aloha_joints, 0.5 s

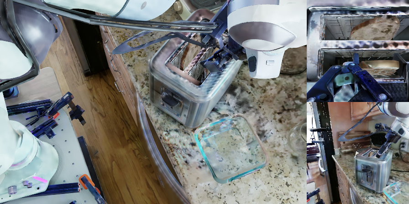R joints -2 16 -12 -103 26 98 40, 549 -14 183, -23 46 -86, 89 45 0, 57. Camera 222 -351 846, 18 38 -91, 90 -43 0
[-0.027, 0.283, -0.205, -1.794, 0.453, 1.703, 0.697, 0.65]

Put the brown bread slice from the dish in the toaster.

[-0.028, 0.288, -0.208, -1.790, 0.455, 1.703, 0.694, 0.24]
